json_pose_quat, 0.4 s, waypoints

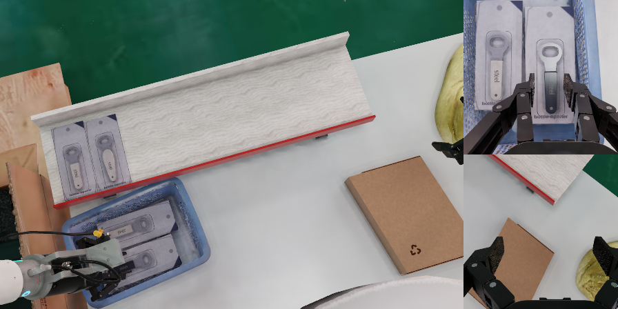R 432 -379 295, 41 34 -85, 63 -77 0, 97. L 376 262 78, 4 -46 -89, -100 -7 -1, 34. Camera 226 73 1201, 27 -7 -96, -27 -96 0
{"right": {"position": [0.432, -0.379, 0.295], "rotation": [0.092, -0.905, -0.323, -0.262], "gripper": 0.097}, "left": {"position": [0.376, 0.262, 0.078], "rotation": [0.158, 0.710, -0.663, 0.175], "gripper": 0.034}}

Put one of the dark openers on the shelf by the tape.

{"left": {"position": [0.371, 0.262, 0.052], "rotation": [0.159, 0.715, -0.658, 0.174]}}
